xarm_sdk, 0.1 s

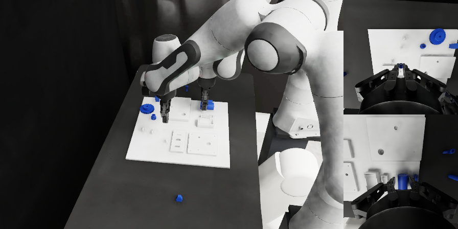R 362 -293 38, 0 0 -100, 6 -100 0, 44. L 502 -106 99, 1 1 -100, 5 -100 -1, 12. Camera 345 798 880, 11 -76 -64, -99 -15 0
right.set_servo_cartesian([362.2, -293.5, 38.0, -179.9, 0.2, 3.2])
right.set_gripper_position(439)
left.set_servo_cartesian([501.8, -106.5, 99.2, -179.3, -0.6, 2.7])
left.set_gripper_position(120)

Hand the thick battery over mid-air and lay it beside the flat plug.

right.set_servo_cartesian([363.6, -295.2, 35.7, -179.8, 0.2, 3.2])
left.set_servo_cartesian([479.1, -66.9, 101.9, -180.0, 0.2, 2.2])
left.set_gripper_position(0)
